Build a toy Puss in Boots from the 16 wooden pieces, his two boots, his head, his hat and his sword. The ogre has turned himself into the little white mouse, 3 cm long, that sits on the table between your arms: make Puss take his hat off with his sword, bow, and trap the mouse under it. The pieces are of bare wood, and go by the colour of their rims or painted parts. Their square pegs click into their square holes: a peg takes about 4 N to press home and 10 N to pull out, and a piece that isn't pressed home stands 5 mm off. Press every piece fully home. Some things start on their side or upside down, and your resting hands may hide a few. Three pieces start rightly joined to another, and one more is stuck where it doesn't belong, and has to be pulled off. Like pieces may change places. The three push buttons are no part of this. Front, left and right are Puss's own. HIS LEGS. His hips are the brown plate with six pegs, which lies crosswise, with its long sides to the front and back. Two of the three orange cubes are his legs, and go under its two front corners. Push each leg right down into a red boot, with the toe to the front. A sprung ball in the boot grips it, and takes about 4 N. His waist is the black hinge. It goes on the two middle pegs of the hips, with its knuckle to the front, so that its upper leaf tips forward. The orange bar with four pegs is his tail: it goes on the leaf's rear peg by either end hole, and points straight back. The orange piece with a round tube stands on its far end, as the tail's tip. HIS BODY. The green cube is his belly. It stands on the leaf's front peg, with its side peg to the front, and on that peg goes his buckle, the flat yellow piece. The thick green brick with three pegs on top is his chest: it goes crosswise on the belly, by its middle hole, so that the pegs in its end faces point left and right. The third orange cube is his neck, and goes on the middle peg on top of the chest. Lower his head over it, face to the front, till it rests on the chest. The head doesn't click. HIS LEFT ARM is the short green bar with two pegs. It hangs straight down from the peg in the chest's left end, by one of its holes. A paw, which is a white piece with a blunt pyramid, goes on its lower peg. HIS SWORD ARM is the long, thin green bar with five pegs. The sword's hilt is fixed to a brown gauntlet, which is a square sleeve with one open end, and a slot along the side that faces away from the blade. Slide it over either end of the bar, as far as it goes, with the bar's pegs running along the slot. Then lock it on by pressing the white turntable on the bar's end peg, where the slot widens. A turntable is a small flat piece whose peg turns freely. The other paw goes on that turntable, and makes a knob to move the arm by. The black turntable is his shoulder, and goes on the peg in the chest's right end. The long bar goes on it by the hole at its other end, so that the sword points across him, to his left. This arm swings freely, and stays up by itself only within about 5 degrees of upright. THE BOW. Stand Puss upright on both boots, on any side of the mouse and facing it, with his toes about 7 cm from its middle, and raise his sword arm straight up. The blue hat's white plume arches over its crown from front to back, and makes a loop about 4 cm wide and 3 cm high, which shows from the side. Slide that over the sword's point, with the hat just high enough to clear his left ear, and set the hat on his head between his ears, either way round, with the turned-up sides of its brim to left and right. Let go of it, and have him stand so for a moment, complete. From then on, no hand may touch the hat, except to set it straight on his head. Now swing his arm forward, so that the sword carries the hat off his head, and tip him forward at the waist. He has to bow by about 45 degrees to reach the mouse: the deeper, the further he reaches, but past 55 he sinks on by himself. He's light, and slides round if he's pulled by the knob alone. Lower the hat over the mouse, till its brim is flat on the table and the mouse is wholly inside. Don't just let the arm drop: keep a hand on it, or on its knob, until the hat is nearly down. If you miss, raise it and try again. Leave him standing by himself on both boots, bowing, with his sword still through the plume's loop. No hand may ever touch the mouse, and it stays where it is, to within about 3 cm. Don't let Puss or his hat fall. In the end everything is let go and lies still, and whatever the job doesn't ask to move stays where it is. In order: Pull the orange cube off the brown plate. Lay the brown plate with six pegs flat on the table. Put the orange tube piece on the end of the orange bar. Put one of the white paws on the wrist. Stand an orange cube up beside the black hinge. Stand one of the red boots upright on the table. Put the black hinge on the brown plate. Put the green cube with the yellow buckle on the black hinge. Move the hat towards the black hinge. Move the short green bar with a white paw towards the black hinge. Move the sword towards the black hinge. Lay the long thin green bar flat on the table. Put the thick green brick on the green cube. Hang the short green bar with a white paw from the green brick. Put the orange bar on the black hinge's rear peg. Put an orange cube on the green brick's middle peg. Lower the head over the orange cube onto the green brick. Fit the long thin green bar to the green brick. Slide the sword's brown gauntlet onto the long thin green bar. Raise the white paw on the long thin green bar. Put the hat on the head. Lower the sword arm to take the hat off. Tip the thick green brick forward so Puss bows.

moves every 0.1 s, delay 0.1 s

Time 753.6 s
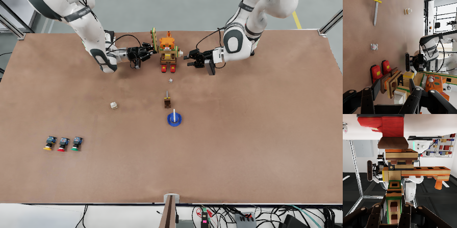C571 R473694424598479498503502600032e397593401 L516699403413547512453412508061e609565438

L476509458492495477500
L474511457492495477500
L473514457493496477500
L472519456493497476500
